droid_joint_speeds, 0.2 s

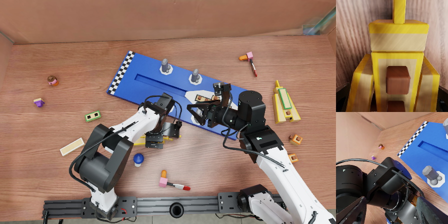R joints 14 64 43 -7 -41 28, 297 -63 256, 50 79 -37, 43 -59 -68, 57. L joints -32 111 65 -46 0 63, 271 75 18, -1 1 -100, -100 10 1, 93. Camera 32 32 909, 36 -1 -93, -4 -100 0

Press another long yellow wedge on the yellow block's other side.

[0.00, 0.00, 0.00, 0.00, 0.00, 0.00, 0.39, 0.00, 0.00, 0.00, 0.00, 0.00, 0.00, 0.00]
